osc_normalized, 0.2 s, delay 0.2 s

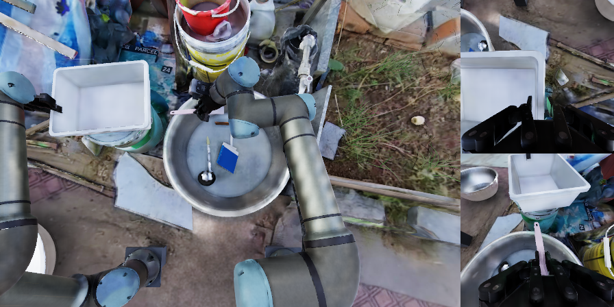R 622 47 464, 4 52 -85, 100 -9 0, 15. L 619 578 470, 2 -17 -99, -10 98 -17, 34. Camera 314 -74 1202, 19 0 -98, 0 -100 0

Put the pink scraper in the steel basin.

[0.001, -0.056, -0.334, -0.005, 0.002, 0.007, 1.00, -0.004, 0.019, 0.099, 0.000, -0.004, -0.001, -0.13]
